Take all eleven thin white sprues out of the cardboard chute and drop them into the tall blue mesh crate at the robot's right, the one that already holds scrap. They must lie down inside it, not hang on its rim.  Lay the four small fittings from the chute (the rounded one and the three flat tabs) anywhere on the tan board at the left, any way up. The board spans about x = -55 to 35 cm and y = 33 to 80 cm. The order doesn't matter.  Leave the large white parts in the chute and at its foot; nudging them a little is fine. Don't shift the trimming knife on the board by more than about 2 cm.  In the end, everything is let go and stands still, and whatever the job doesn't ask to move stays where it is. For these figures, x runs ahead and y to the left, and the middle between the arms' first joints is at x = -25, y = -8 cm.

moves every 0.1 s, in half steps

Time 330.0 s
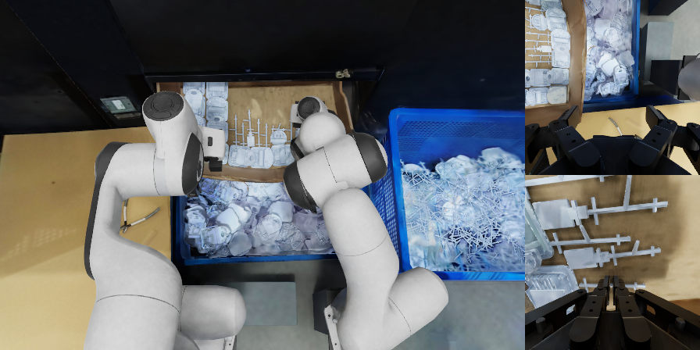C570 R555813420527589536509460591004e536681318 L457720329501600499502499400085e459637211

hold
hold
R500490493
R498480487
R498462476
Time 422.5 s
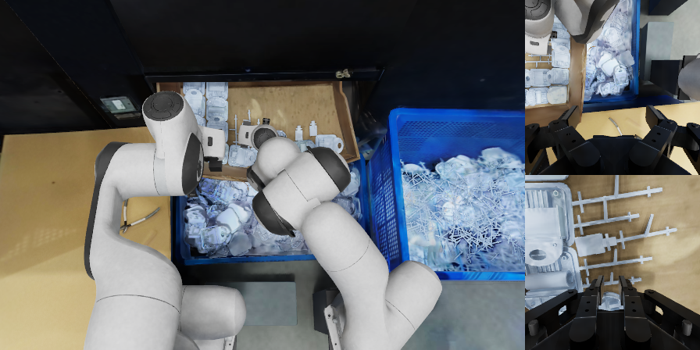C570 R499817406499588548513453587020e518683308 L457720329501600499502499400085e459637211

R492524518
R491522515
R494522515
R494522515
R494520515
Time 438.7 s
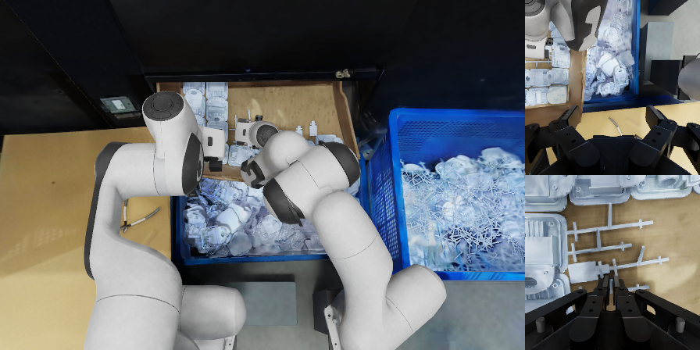C570 R490818411486586549511452587004e525687314 L457720329501600499502499400085e459637211

R496498495
R496498495
R496498495
R496498495
R496498495
R496498495
R496498495
R496488491
R496478484
R496458472
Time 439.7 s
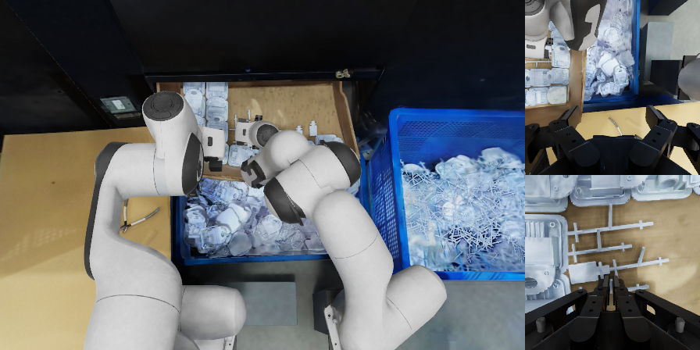C570 R490818411486586549510452587004e525686314 L457720329501600499502499400085e459637211

R497438461
R501428454
R504424446
R506440450
R509460457
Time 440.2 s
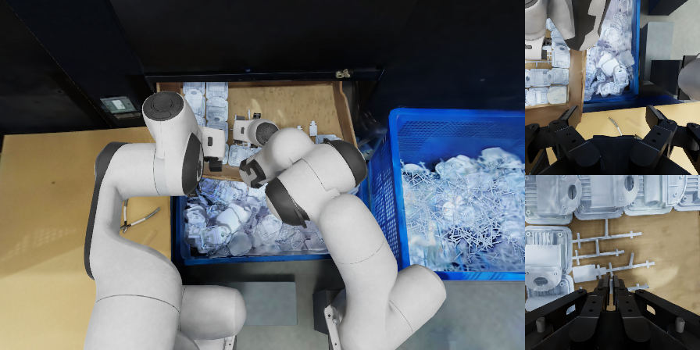C570 R488809408484586549510452587004e526679311 L457720329501600499502499400085e459637211

R511476465
R512486472
R510490478
R508488482
R507486483
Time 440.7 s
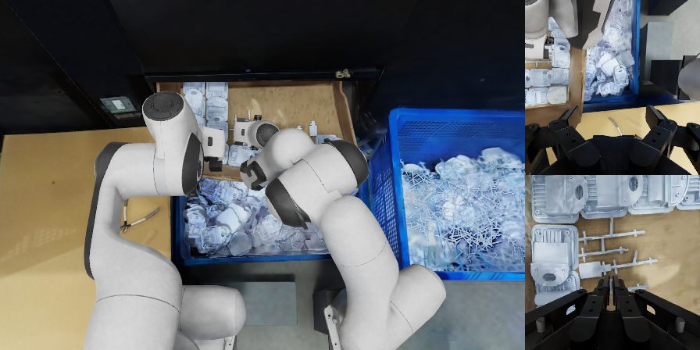C570 R489808405485587548510453588004e526676310 L457720329501600499502499400085e459637211

R504486489
R502490492
R501496498
hold
R500504504
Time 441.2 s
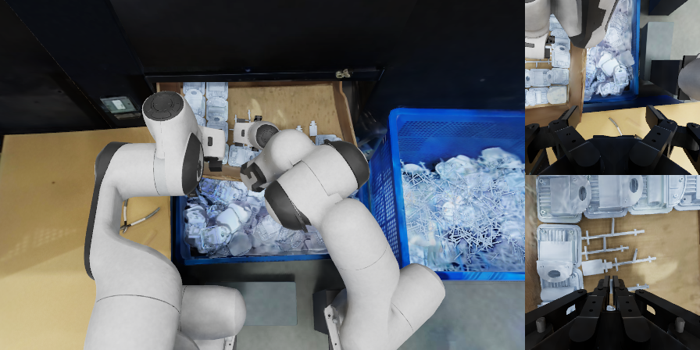C570 R490806404486587548510453588004e525674308 L457720329501600499502499400085e459637211

R500504504
R500504504
R498504503
R500504504
R500504504
R500504504
R500504504
R500504504
R500504504
R500504504
R500504504
R498504503
R498504503
R496504502
R496504502
R496502502
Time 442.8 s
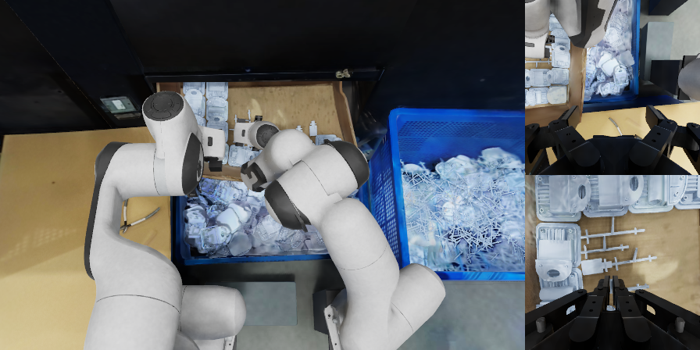C570 R490806404486587548510453588004e525674309 L457720329501600499502499400085e459637211

hold
hold
hold
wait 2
R504480481497496498496
R510462464494492494496
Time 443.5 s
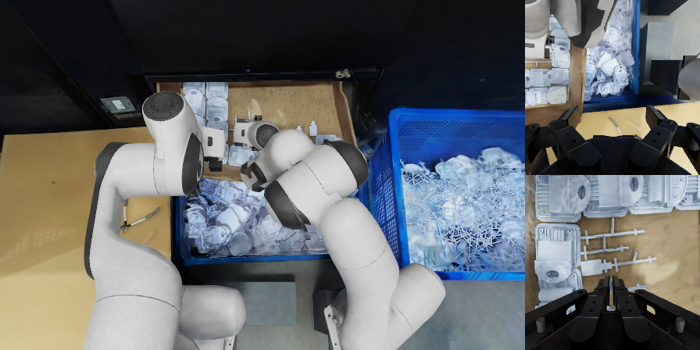C570 R490806404486587548510453588004e525675309 L457720329501600499502499400085e459637211

R525428431486486489496
R538394400480482483496
R564368375474480480496
R582352361471476478496
R610356361471484483496
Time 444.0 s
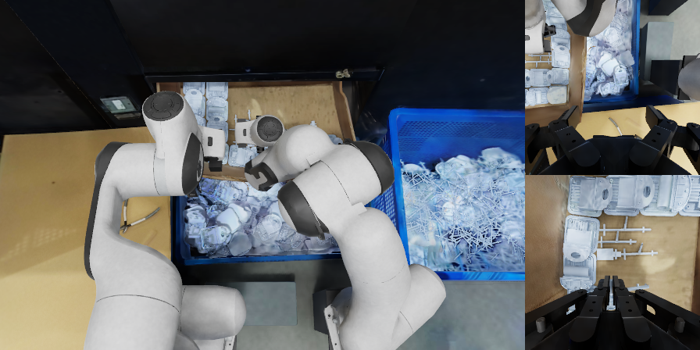C570 R495792393490592538497462592004e534658301 L457720329501600499502499400085e459637211

R630366367473490486496
R652384385477500491496
R663402397481508493496
R668416409484512495496
R668426416485514498496
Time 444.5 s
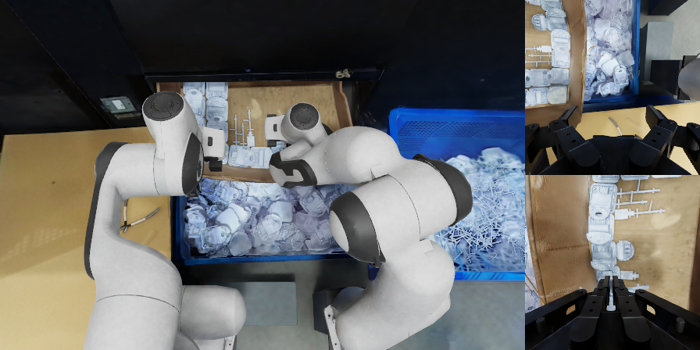C570 R522773381496596528500472596004e553639285 L457720329501600499502499400085e459637211

R663430420487514499496
R659430420486514501496
R654428421486514501496
R652428423485514502496
R653434426486516504496
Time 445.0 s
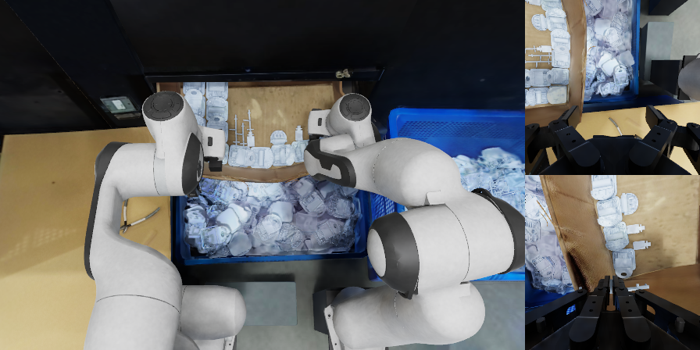C570 R554761375501598522511478597004e565631271 L457720329501600499502499400085e459637211

R653442430486516504496
R653456437490520506496
R652468443491522507496
R666486452491528507496
R666498459491528507496
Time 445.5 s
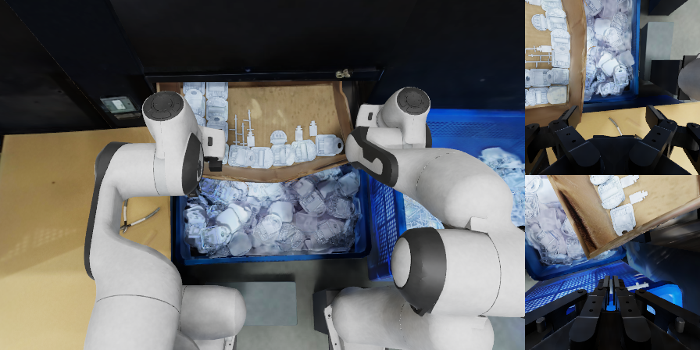C570 R586754369505598518527481595004e572629262 L457720329501600499502499400085e459637211

R656504469493530508496
R648508481494530506496
R644516492494530506496
R644526499493528508496
R631530503491526507496
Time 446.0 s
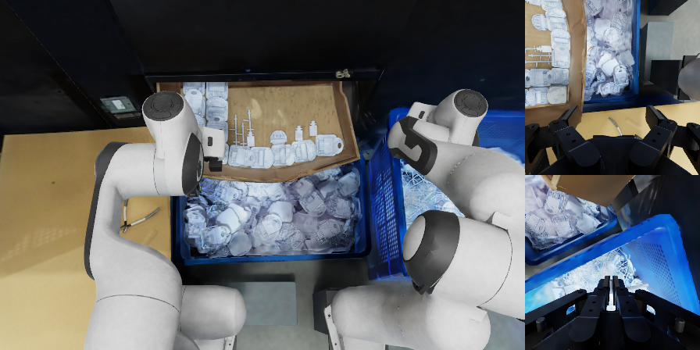C570 R618753367508598516547482586004e576630265 L457720329501600499502499400085e459637211

R618532505491522507496
R586528504492516505496
R560524505494512506496
R525518501496506507516
R503514499497502510516
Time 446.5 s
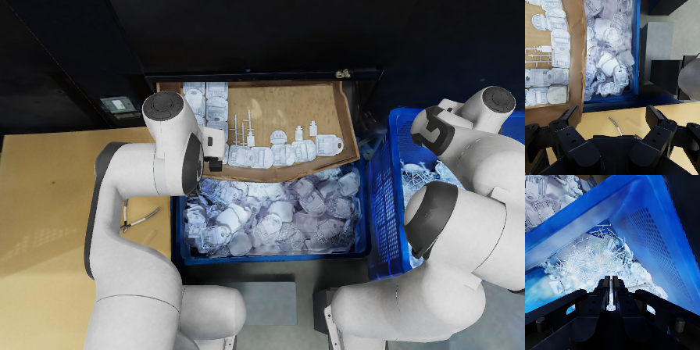C570 R635756368511599513556483581004e578633275 L457720329501600499502499400085e459637211

R489510496497498510516
R485508494497496510505
R483506493498496508500
R483508493498496508500
R485506494499498506500
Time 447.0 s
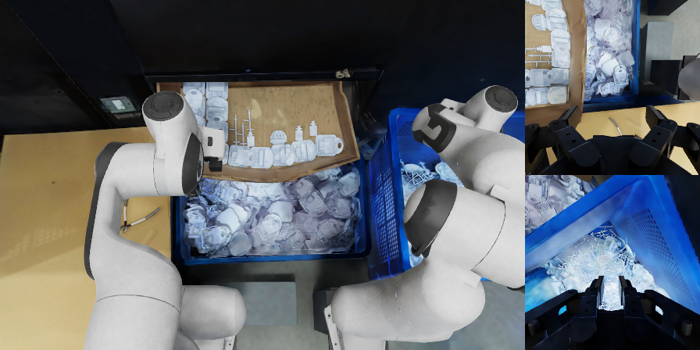C570 R635757368508599512557485581020e578633276 L457720329501600499502499400085e459637211

R489504496
R492502498
R494502499
R496502500
hold
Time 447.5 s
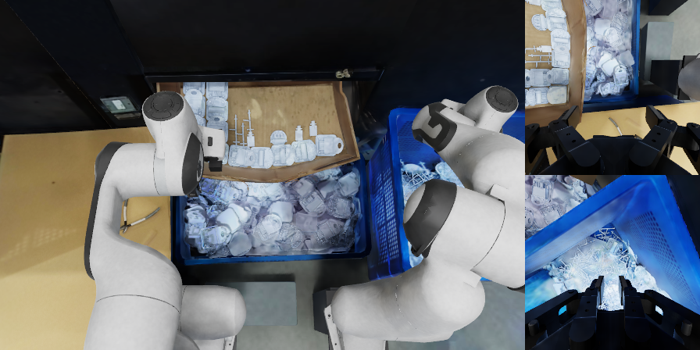C570 R634757368507599512556486581020e578633276 L457720329501600499502499400085e459637211

hold
hold
hold
hold
hold
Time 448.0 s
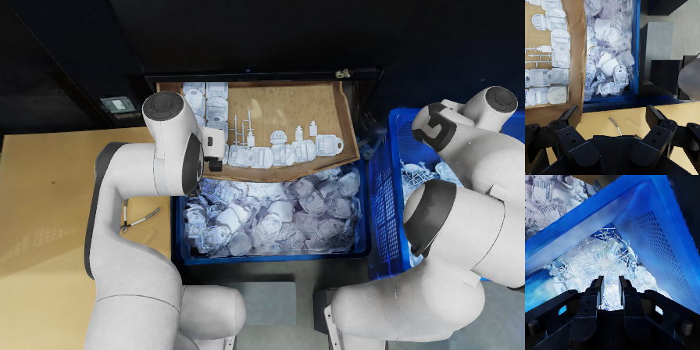C570 R634757368507599512556486581020e578633276 L457720329501600499502499400085e459637211

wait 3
R474496501500494500500
R447494499500488500500
R401490495501478503500
R363482491501468503500
R334472486503462502500
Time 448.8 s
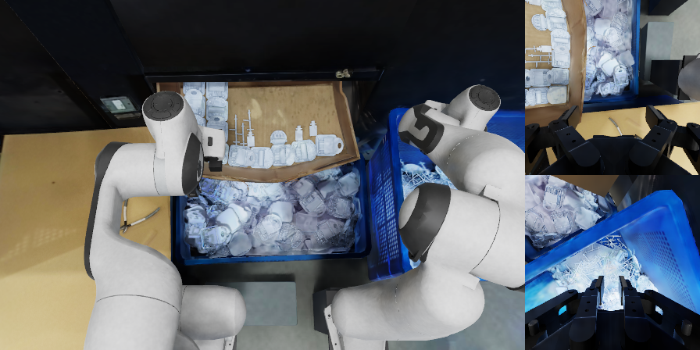C570 R621759369504599511548489587020e576633274 L457720329501600499502499400085e459637211

R323464481503458502500
R321462476504458500500
R324462475504460500500
R328470480504462500500
R331478484504464500500
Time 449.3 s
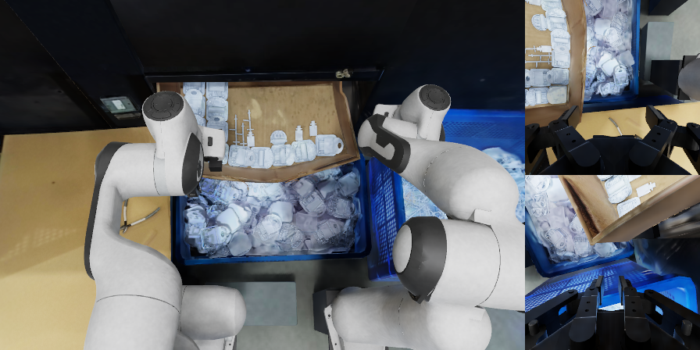C570 R587756368498599512524489596020e572630265 L457720329501600499502499400085e459637211

R334492495505468499500
R335504504507472500500
R338518518512478500500
R339530528512482500500
R345544538512484500500
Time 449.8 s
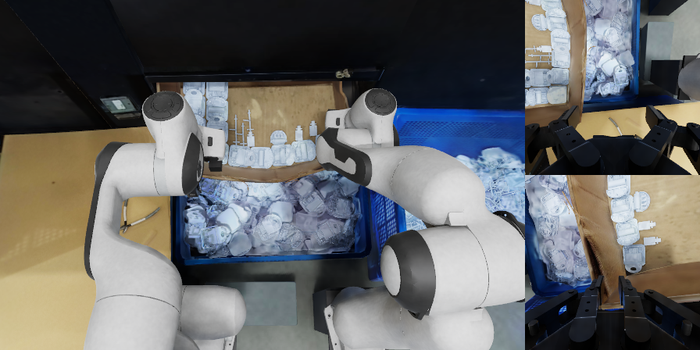C570 R555758369495599516505484599020e567630266 L457720329501600499502499400085e459637211

R346558548512486500500
R346564556512486500500
R344566563510488499500
R342564567509486501500
R338564569510486499500
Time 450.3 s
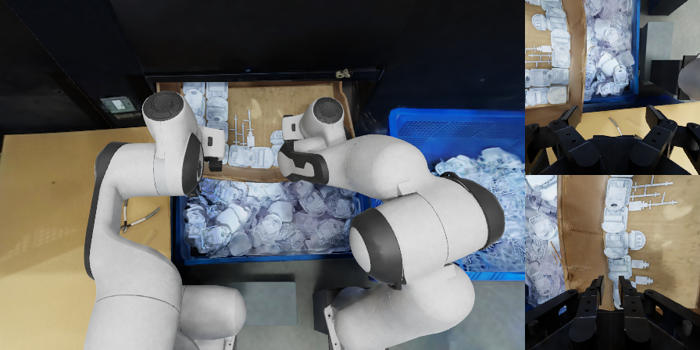C570 R527769376492597521494478597020e557635279 L457720329501600499502499400085e459637211

R341564576512484500500
R343568577514484499500
R354576590516490500500
R362586600519498500500
R384596617523510500500
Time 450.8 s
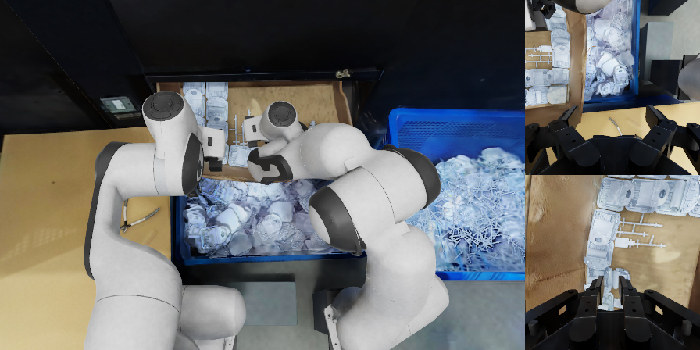C570 R500781387490595528487471595020e542648294 L457720329501600499502499400085e459637211

R401604632526520499500
R425604635526526499500
R439600634527528497500
R452586620526524499500
R461572609523522500500
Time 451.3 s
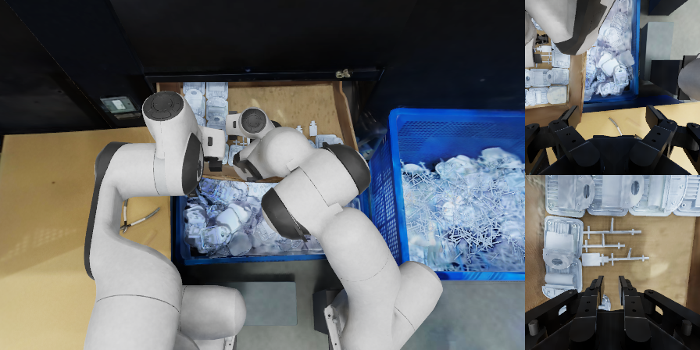C570 R489799405497591542501458591020e523669303 L457720329501600499502499400085e459637211

R468552586518516501500
R474536571514514504500
R480518549510510503500
R487506534507508504500
R490500522504506505500
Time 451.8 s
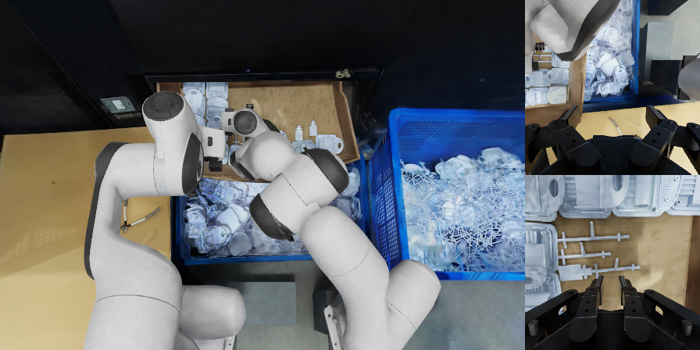C570 R486806414500588548504452588020e517681306 L457720329501600499502499400085e459637211

R491496515504506505500
R493498512502504504500
R494498510502504504500
R494500510
R496502507
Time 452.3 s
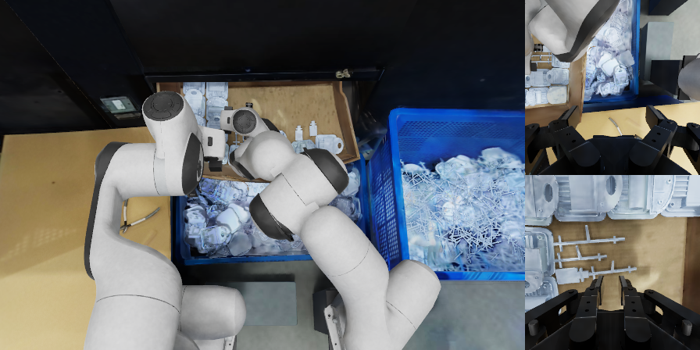C570 R485805415500587548507452587020e517681306 L457720329501600499502499400085e459637211

R499502506
R501502503
hold
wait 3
R492504505
R482510510500502500500
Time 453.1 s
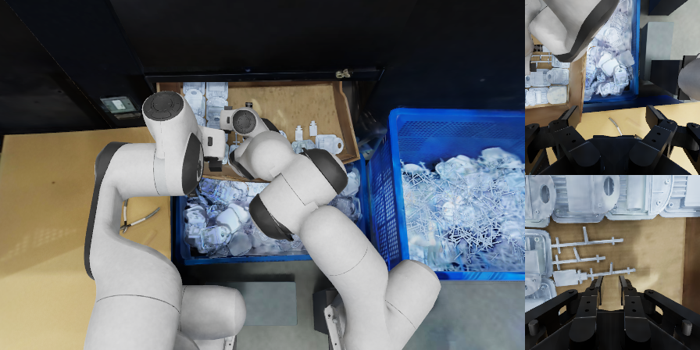C570 R485805416500587549507451587020e517682306 L457720329501600499502499400085e459637211

R476522516
R476536521
R481542521
R488542521
R494534518
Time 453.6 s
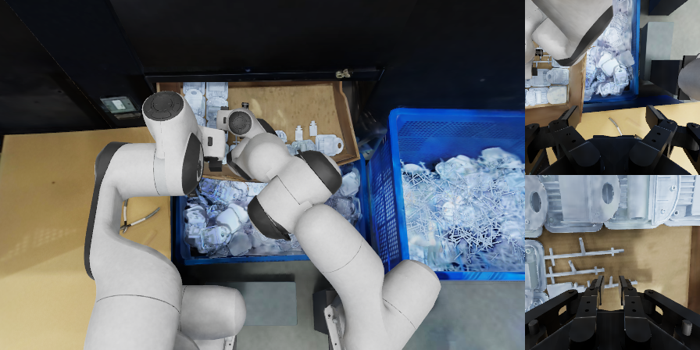C570 R481810419499587550508450586020e515689307 L457720329501600499502499400085e459637211

R498524515
R500514512
R498508508
R498506503
R497504501
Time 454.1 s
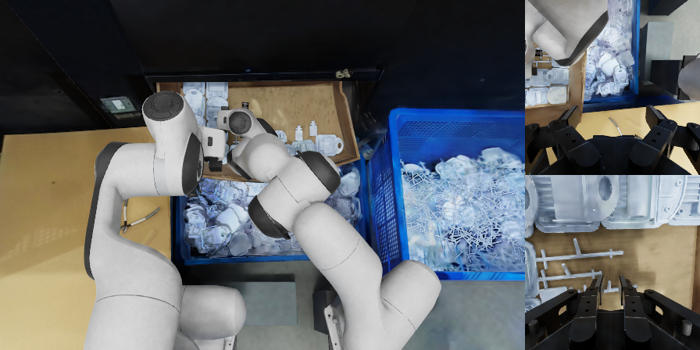C570 R481812421500586551507449586020e515692309 L457720329501600499502499400085e459637211

R498504499
R499504497
R499504497
hold
R498500499497500501480
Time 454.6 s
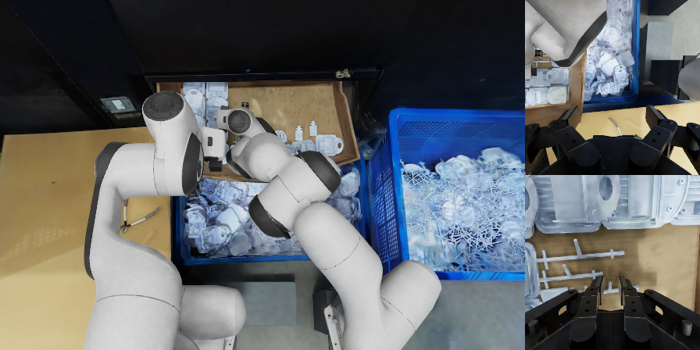C570 R481813421500587549508451587019e516692309 L457720329501600499502499400085e459637211

R500498500497500501480
R501498498499500502481
hold
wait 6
R502488492
R502478485
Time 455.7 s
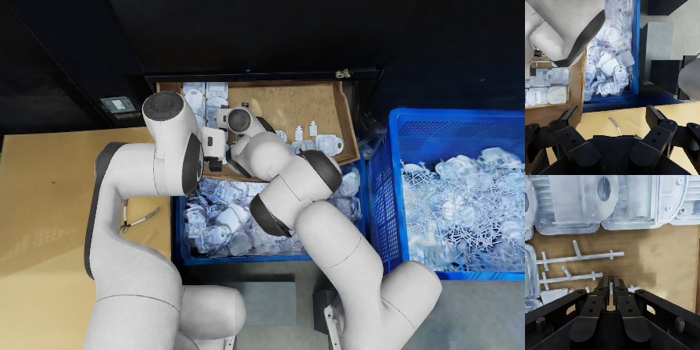C570 R481813421500587549509451587004e516692310 L457720329501600499502499400085e459637211

R502458473
R502442462
R501432452
R502430445
R502446453
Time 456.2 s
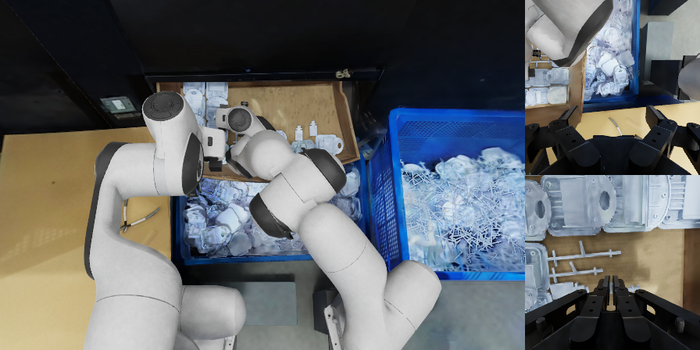C570 R480805417498587549508452587004e517685307 L457720329501600499502499400085e459637211

R507464465
R510480478
R512488488
R510492492
R506492494
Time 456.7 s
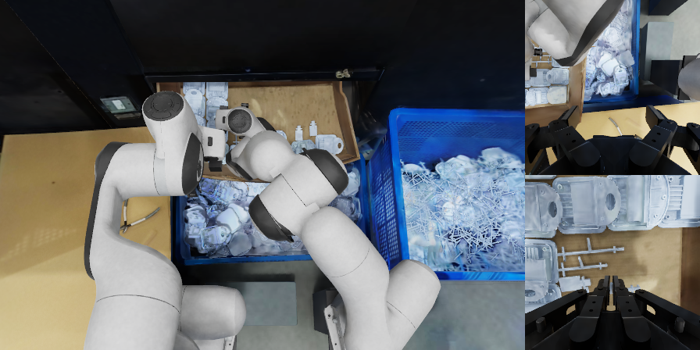C570 R481803414499588548508452587004e516680305 L457720329501600499502499400085e459637211

R500492496
R498492496
R498494499
hold
hold
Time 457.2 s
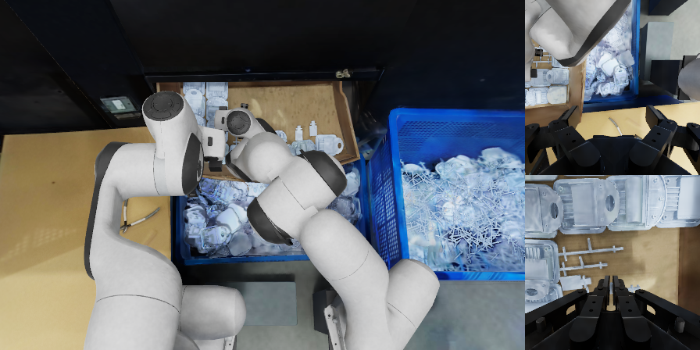C570 R481802413499587549509451587004e516679303 L457720329501600499502499400085e459637211

hold
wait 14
R497502501
R504488481495494497496
R511472465490490497496
R527442430483484493496
